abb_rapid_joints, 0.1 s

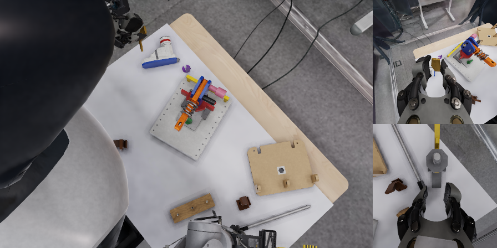R joints -117 -75 85 -110 -56 53 28, 223 -339 50, 35 -36 -86, -71 -70 0, 41. L joints -22 -42 87 -119 -20 21 57, 368 264 244, 79 -36 -49, -40 -91 2, 21. Camera 142 -192 1115, 17 20 -96, 76 -65 0
T_ROB_R: MoveAbsJ [-116.8,-75.5,85.0,-109.6,-56.3,52.7,28.5], vmax, fine, tool0;
T_ROB_R: g_MoveTo 41.3;
T_ROB_L: MoveAbsJ [-22.0,-42.4,87.2,-118.8,-20.4,20.6,56.9], vmax, fine, tool0;
T_ROB_L: g_MoveTo 21.2;

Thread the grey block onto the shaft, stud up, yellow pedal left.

T_ROB_R: MoveAbsJ [-117.0,-76.8,85.9,-109.6,-58.3,51.6,29.8], vmax, fine, tool0;
T_ROB_R: g_MoveTo 41.6;
T_ROB_L: MoveAbsJ [-23.4,-42.2,88.9,-117.8,-18.7,19.6,57.6], vmax, fine, tool0;
T_ROB_L: g_MoveTo 0.0;
